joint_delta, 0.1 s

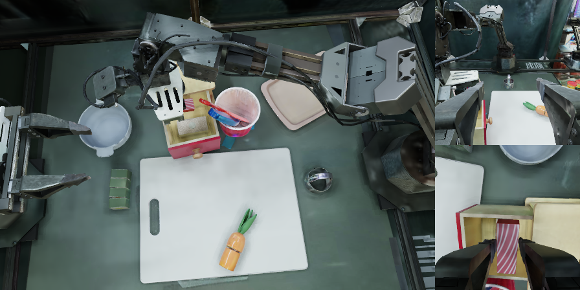R joints -17 42 -48 2 92 -26, 145 60 137, -4 6 -100, 98 18 -3, 25. L joints 2 -54 68 1 -16 -4, 10 170 294, 2 -100 3, -100 -2 7, 63. Camera -123 -13 715, 29 -2 -96, -8 -100 0

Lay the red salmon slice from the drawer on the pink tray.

R490461508511483495489
